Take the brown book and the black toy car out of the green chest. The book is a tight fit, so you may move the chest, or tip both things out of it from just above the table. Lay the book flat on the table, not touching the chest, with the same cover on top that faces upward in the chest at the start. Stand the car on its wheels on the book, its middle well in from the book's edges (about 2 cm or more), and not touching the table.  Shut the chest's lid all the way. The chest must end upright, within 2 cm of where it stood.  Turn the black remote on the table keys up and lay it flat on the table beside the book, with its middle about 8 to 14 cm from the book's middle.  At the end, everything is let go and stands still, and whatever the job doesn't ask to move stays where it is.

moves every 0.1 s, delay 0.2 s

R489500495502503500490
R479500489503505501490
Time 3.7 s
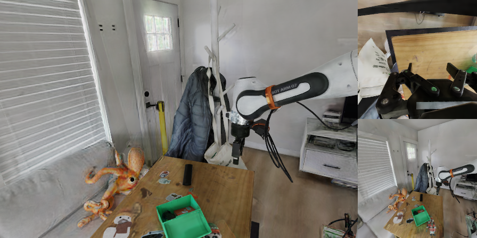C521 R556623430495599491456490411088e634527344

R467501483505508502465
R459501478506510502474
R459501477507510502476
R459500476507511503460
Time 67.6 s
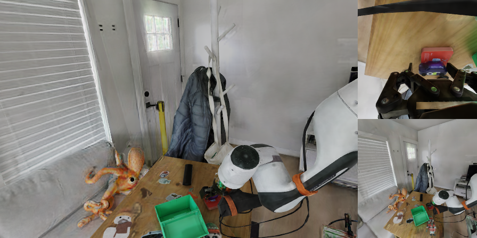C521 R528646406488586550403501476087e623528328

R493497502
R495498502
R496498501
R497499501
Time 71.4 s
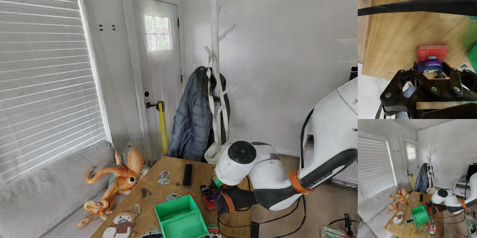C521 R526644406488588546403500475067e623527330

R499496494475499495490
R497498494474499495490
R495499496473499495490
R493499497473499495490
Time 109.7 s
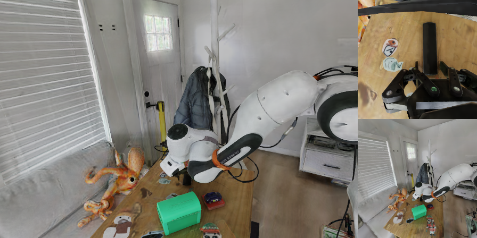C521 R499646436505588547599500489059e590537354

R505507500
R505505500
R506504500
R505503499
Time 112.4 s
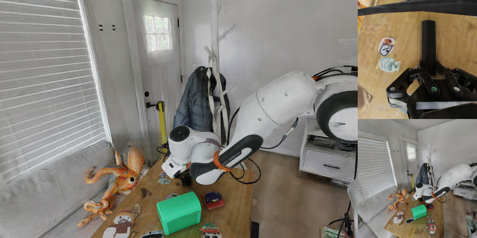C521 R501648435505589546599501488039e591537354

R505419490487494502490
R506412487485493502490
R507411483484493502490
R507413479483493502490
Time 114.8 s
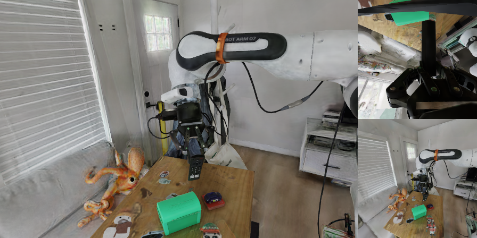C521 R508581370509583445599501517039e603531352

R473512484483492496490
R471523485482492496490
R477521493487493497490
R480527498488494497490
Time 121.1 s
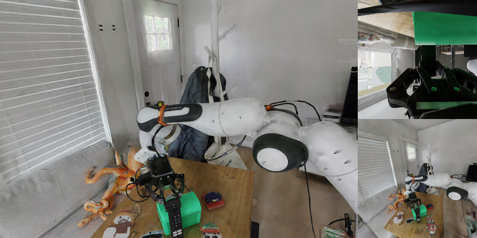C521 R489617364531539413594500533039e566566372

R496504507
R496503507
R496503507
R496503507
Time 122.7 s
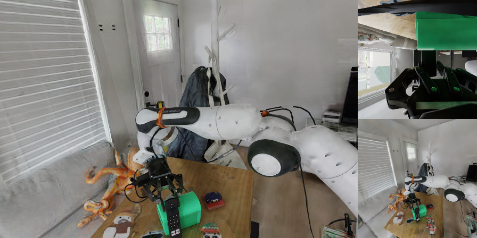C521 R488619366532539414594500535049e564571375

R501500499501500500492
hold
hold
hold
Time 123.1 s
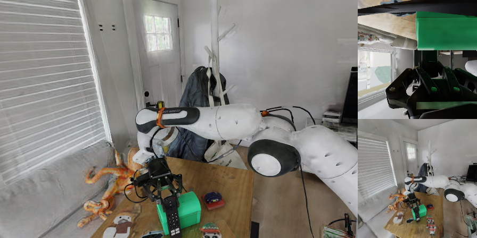C521 R488619366532539414594500535042e564571375

hold
hold
hold
hold
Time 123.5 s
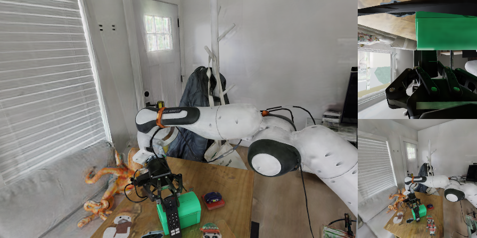C521 R488619366532540414594500535043e564571374

hold
R501500500499500500523
R501500500499500500523
R500500500499500500521
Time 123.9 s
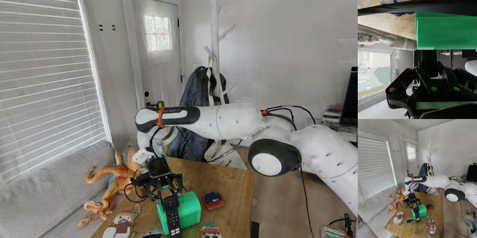C521 R488619366532540414594500535044e564570374

R500500500499500500511
hold
hold
hold
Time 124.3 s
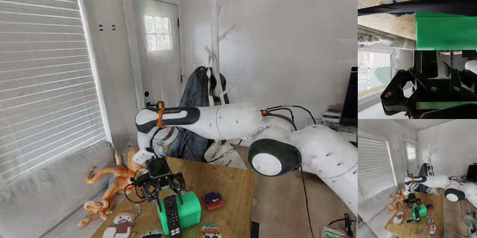C521 R488619366532539414594499535066e564570374

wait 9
R500496501502500501500
R500493501504500502500
R500491501509500503500
R500489502514500505500
R500492502520500506500
R502495502524500507500
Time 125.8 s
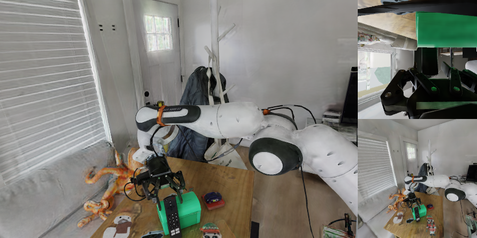C521 R487617366531541415594500535066e565568373

R504498501527500508500
R506500501528499508500
R508500501528499508500
R510499501527499508500
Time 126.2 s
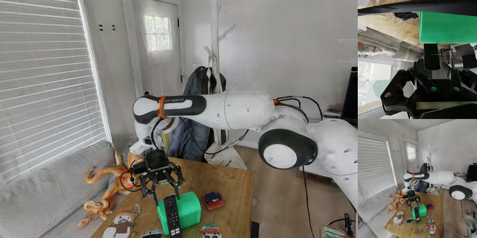C521 R485615367527561425594501534066e568559367

R510499502527500509500
R511498503527500509500
R512498503527500509500
R512497503527500509500
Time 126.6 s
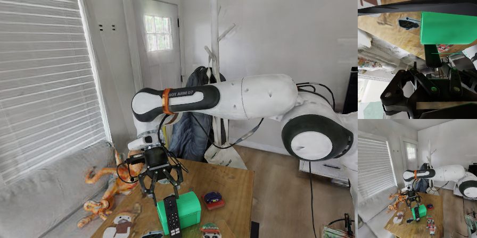C521 R484615367521580444594500535066e576548358

R511497502527501508500
R511497502527501508500
R511498502527502509500
R510499502527502509500
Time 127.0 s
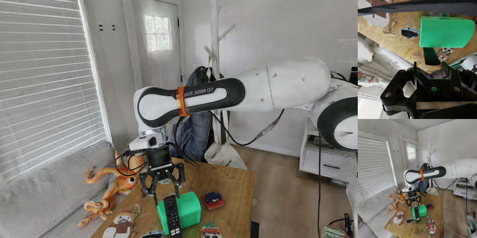C521 R485614367513593467593500536066e587538350

R510500501527501510500
R509500500526501510500
R508500499526501510500
R508500500526501510500
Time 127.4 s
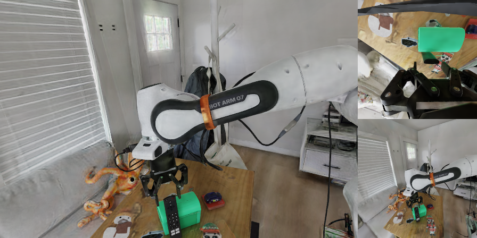C521 R485614368504600492593499536066e598533345

R507500500526501511500
R506499500526501511500
R506498499526500511500
R505498499526500511500
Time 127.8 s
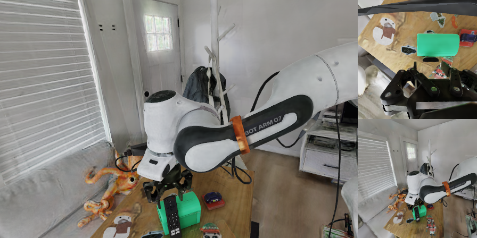C521 R486615367495598518593498535066e607529343

R504497499526500512500
R503497499525500512500
R503498497523500511500
R502498495521499511500
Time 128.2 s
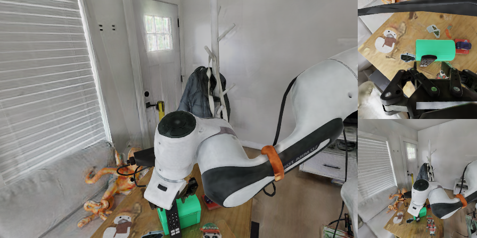C521 R488616367487589543594497535066e613528341

R501497496516499509500
R500498496513499508500
R500497497512499508500
R499495499508500507500
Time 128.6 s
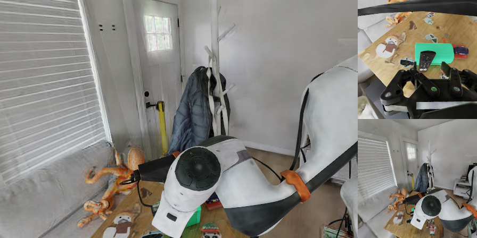C521 R489617365480577560594497535066e615528340

R499495499505500505500
R499493501503500504500
R498492502503500504500
R498492502502500503500
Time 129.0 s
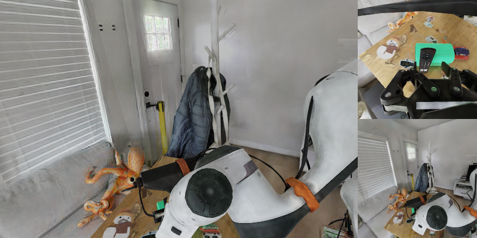C521 R489618364477573565594498535066e615528339

R499492502502500503500
R499493501502500503500
R500495500
hold
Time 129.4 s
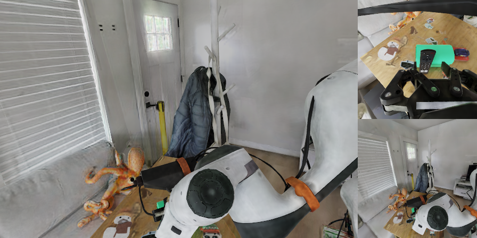C521 R489617365476571566594499535066e615528339

hold
hold
hold
hold
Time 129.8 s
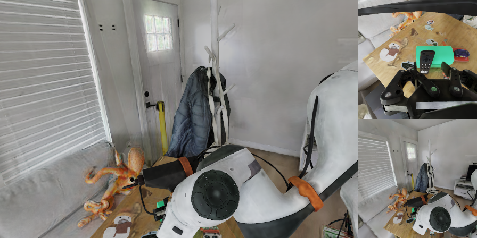C521 R489616364475570567594500535066e616527339

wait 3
R497503505500500499500
R496505509
R495506510500500498500
R493507510
R492508509501500498500
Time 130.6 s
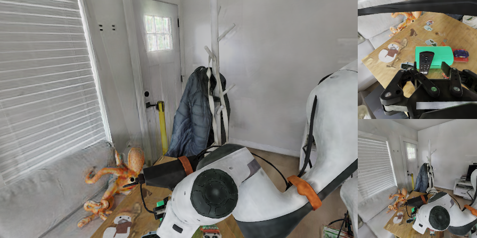C521 R489616366476570567594500534066e616528340

R490507509
R489507509
R489505507
R487504507
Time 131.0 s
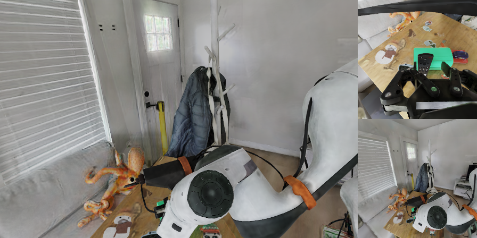C521 R489618368477570568594499533066e615528340

R486504507
R487503506
R487503505
R488502503
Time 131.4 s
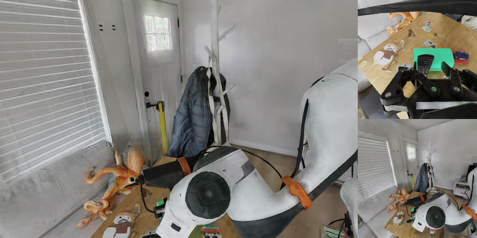C521 R489619370477569568594498533066e614528340

R488501503
R489501502
R489501503
R490501502499499500460
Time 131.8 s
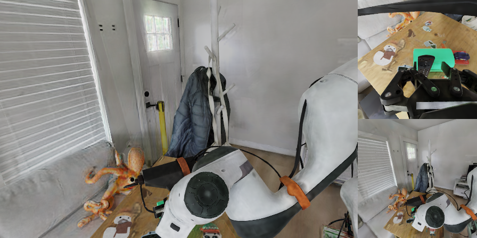C521 R488619370477570568594498533066e613528340

R493501501500499499460
R496500500500499499460
R499500499500500499460
R501499498500500499460
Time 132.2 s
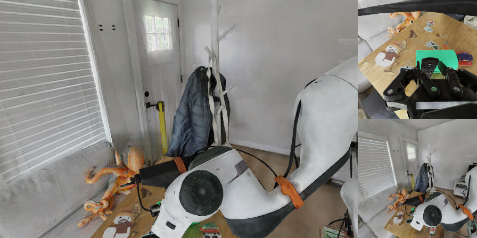C521 R486619371477570568594499533048e611528340

R502499499500500499461
R503499499500500500461
R503499500500501500461
R503499500
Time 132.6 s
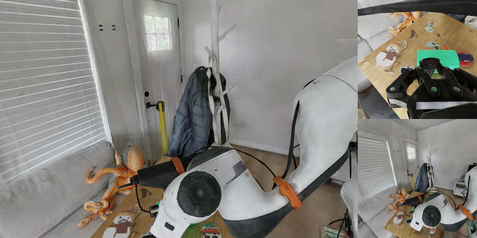C521 R485620371477570568594498534039e611528340

R503499500
R503499500
R503499500
R503499500
R503499500
R502499499
R502499499
hold
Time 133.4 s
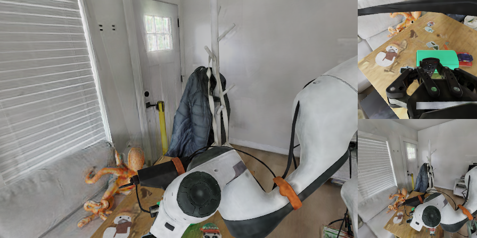C521 R485620371477570568594498534039e611528340

hold
hold
hold
hold
hold
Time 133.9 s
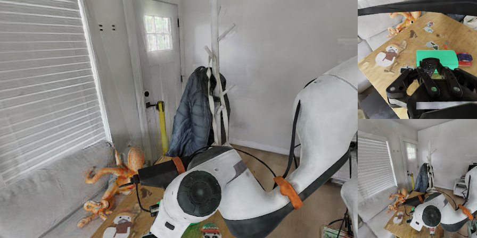C521 R486619371477570568594498533039e611528340

hold
R502498495
R504495490
R506489486499500500490
R507484483498501500490
R509474490495503499490
R509466497492506498490
R509453510488509498490
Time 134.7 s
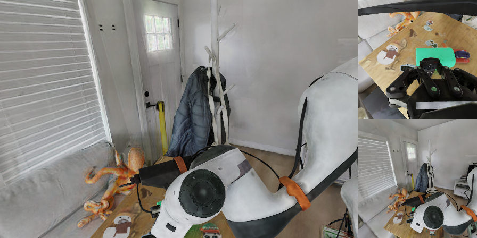C521 R488617367478571567595499532039e613528339

R508444520484511497490
R510440530482513497490
R511439535481513497490
R511446537482513498490
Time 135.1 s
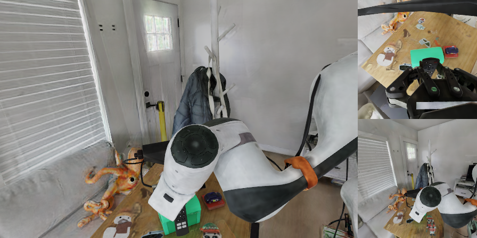C521 R493604368487579560598500520039e618527340

R510454536482512498490
R511469536483511499490
R511480536484511499490
R513493539484512500490
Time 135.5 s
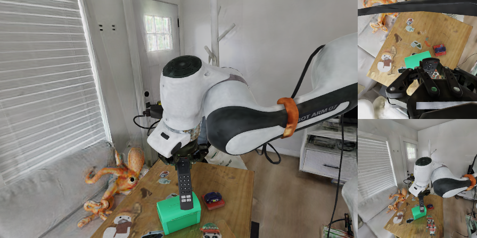C521 R499588379497590544600501505039e621527343

R515501541484512500490
R510504535487509500490
R510506536487509501490
R511507537486510502490
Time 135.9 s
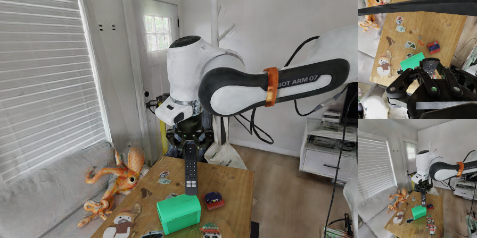C521 R505585389502596528600501490039e621527345

R508506533488509502490
R510507538488510503490
R511508540487511503490
R508507535489509503490
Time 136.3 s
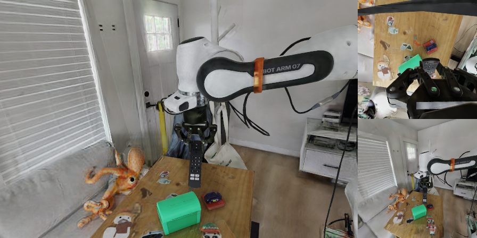C521 R511587398502599513598501479039e621527347

R509508540488510504490
R510509542486511505490
R506507536489508504490
R507509540488510505490
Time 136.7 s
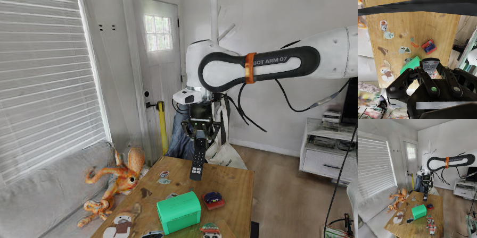C521 R516590407499600499594501467039e620528349

R507511542487511506490
R507515543486513507490
R508518545486513508490
R507526541487513508490
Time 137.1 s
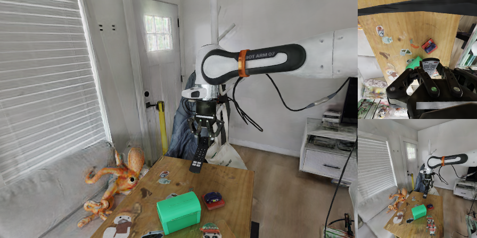C521 R519593416492598485589501455039e618528352

R505534537488512508490
R502530528492508505490
R501537523494507505490
R500541520495507506490
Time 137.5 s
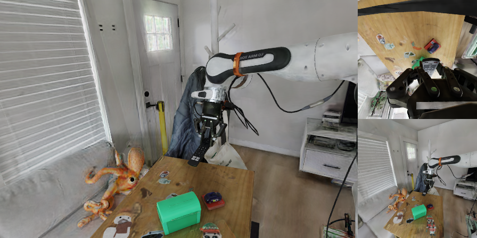C521 R522599426481594471582499443039e614529356

R501547520495508507490
R502538518497506506490
R504540517497507506490
R504542516496508507490
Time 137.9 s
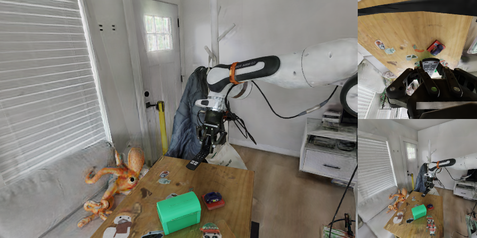C521 R523610429474590465577498437039e611530358

R504543515496508507490
R507548514496508508490
R507551512496509508490
R507544511498508507490
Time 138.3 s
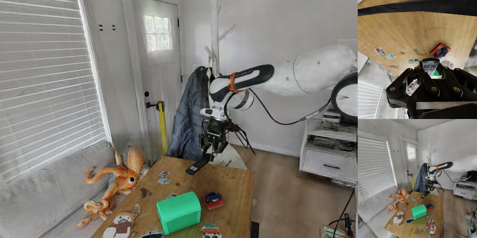C521 R523620431465585461572498431039e609531360

R507543510498507506490
R507539510499506505490
R506534510500505505490
R506531510501504503490
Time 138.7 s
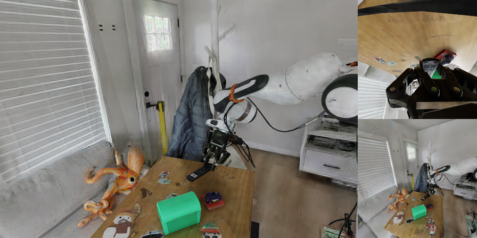C521 R524632431456580458566498425039e606533362

R506528510501503503490
R506524510502503502490
R505520510502502501490
R505518510503501500490
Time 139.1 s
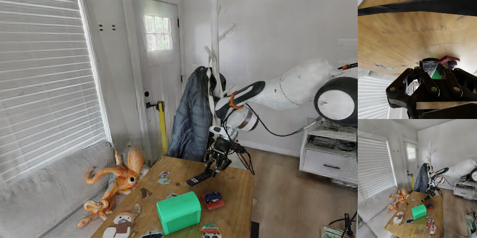C521 R525640431451576458563497423039e604534364

R505516510503501500490
R505516510503500500490
R505516510503500500490
R505516510504500500490
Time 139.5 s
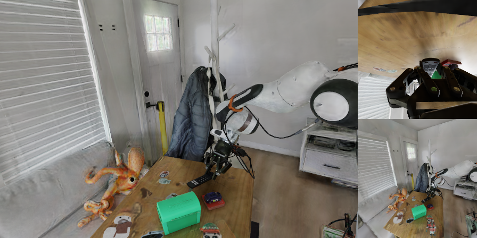C521 R526643431450576458562497422039e603535365

R504516510504500500490
R504514510504500500490
R504511509503500500490
R504509509503500500490
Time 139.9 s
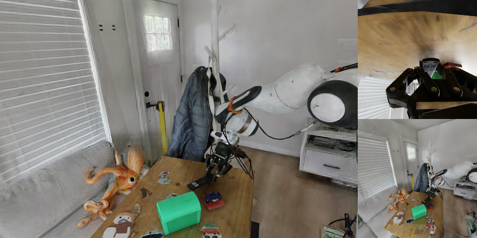C521 R526646431450576458562497422039e602535366

R504508509503500500490
R504507509503500500490
R504507509503500500490
R503506508
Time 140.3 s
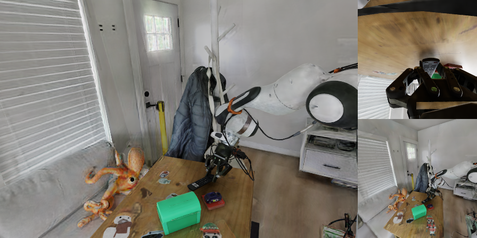C521 R526647432450576458562498422039e601536366

R502505506
R500503503
hold
hold
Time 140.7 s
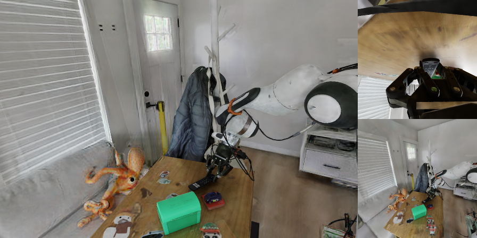C521 R527648434450576459562499422039e601536367

hold
hold
R499500501500500500514
hold
hold
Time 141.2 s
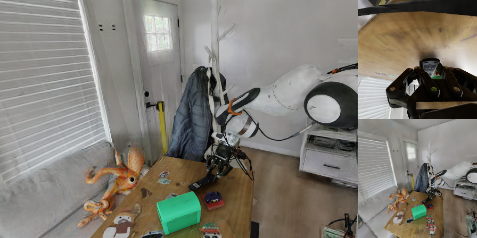C521 R527648434450576460562500422039e601536367

R500500501500500500496
R500500501500500499489
R501500501500500499492
hold
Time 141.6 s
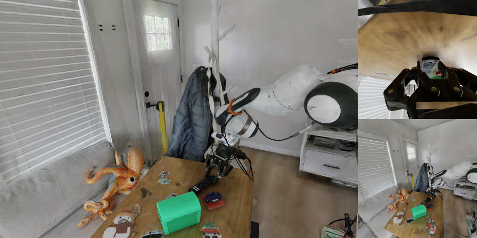C521 R527648434450576460562500422046e601536367

hold
hold
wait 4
R501499500500500500517
R501499500500500500517
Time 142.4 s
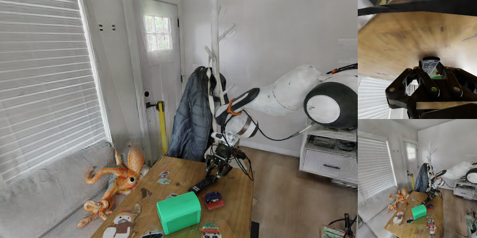C521 R527648434450577460562500422043e600536367

R501500500500500500514
hold
hold
hold
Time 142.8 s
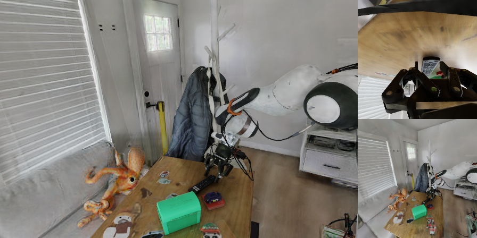C521 R527648434450577460562500422059e600536367

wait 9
R501493499
R501486499500500499500
R501474500502500497500
R502463500504500495500
R503452501507501491512
R504447501510501488512
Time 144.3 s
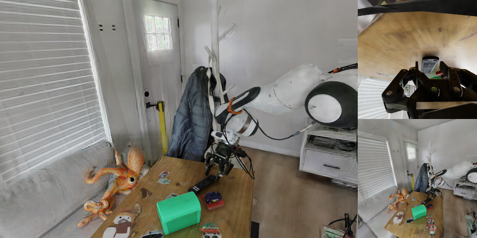C521 R528646435452578460563499422059e602535366

R504447502512501487518
R504449501513501486508
R502455500512501487515
R499459498511501488507
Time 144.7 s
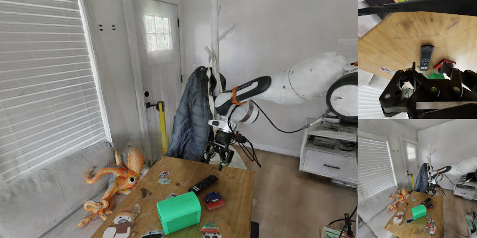C521 R530633437464588469563498422076e609532361

R496466497509501490508
R495472496507501491500
R496482496504501495500
R497490495502500497500
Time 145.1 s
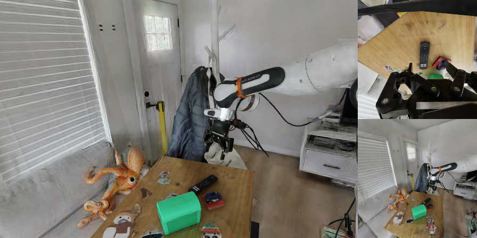C521 R531621438475595480562500422088e616529357

R499495495
R499497494
R498497494
R498497494
